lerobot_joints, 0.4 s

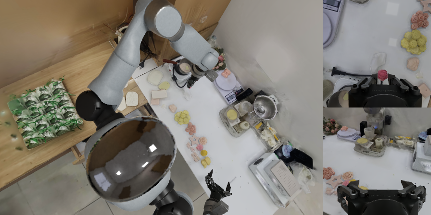R joints -121 73 71 134 20 -31 -37, 301 -348 154, 79 20 -58, 26 -97 1, 102. L joints 124 76 -53 -90 -87 29 36, 489 131 152, 1 -6 -100, -98 -17 0, 25. Camera -5 -4 1174, 26 12 -96, 78 -61 14
{"right_j1.pos": -120.7, "right_j2.pos": 72.9, "right_j3.pos": 71.4, "right_j4.pos": 134.2, "right_j5.pos": 19.8, "right_j6.pos": -31.2, "right_j7.pos": -37.0, "right_grip.pos": 100, "left_j1.pos": 123.5, "left_j2.pos": 75.8, "left_j3.pos": -53.2, "left_j4.pos": -90.2, "left_j5.pos": -87.0, "left_j6.pos": 28.8, "left_j7.pos": 35.5, "left_grip.pos": 25}

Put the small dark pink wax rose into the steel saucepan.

{"right_j1.pos": -120.7, "right_j2.pos": 72.9, "right_j3.pos": 71.4, "right_j4.pos": 134.2, "right_j5.pos": 19.8, "right_j6.pos": -31.2, "right_j7.pos": -37.0, "right_grip.pos": 100, "left_j1.pos": 123.8, "left_j2.pos": 76.7, "left_j3.pos": -48.5, "left_j4.pos": -83.1, "left_j5.pos": -77.1, "left_j6.pos": 22.2, "left_j7.pos": 44.8, "left_grip.pos": 21}
